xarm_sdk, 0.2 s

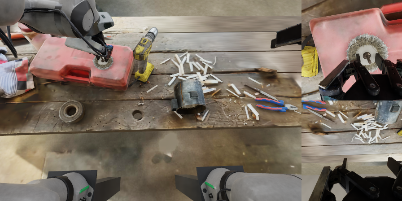R 350 -365 417, 51 -2 -86, 2 100 -1, 88. L 568 209 116, -1 1 -100, 31 95 1, 40. Camera 73 -3 698, 41 -3 -91, -3 -100 2
right.set_servo_cartesian([349.8, -365.4, 417.1, -179.4, 30.6, 179.1])
right.set_gripper_position(850)
left.set_servo_cartesian([567.7, 209.4, 115.6, 179.3, -0.8, 162.1])
left.set_gripper_position(384)

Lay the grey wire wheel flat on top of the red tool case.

right.set_servo_cartesian([349.8, -365.4, 417.2, -179.4, 30.6, 179.1])
left.set_servo_cartesian([567.6, 199.1, 143.3, 180.1, -0.3, 161.6])
left.set_gripper_position(777)
